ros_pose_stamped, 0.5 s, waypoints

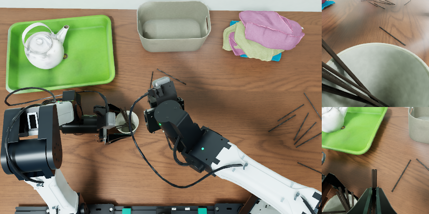R 308 40 207, 74 43 -52, 41 -90 -15, 3. L 274 118 63, 6 -97 -23, -100 -6 0, 66. Camera 44 39 904, 33 -3 -94, -1 -100 3
right_pose: {position: {x: 0.3076, y: 0.0400, z: 0.2072}, orientation: {x: -0.858, y: -0.152, z: -0.461, w: 0.167}}
right_gripper: {position: 0.0028}
left_pose: {position: {x: 0.2742, y: 0.1180, z: 0.0634}, orientation: {x: 0.572, y: -0.539, z: 0.452, w: 0.423}}
left_gripper: {position: 0.0663}

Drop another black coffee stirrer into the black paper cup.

right_pose: {position: {x: 0.2859, y: 0.1184, z: 0.2094}, orientation: {x: -0.774, y: -0.263, z: -0.544, w: 0.188}}
right_gripper: {position: 0.0000}
left_pose: {position: {x: 0.2740, y: 0.1179, z: 0.0635}, orientation: {x: 0.572, y: -0.538, z: 0.451, w: 0.424}}
left_gripper: {position: 0.0655}
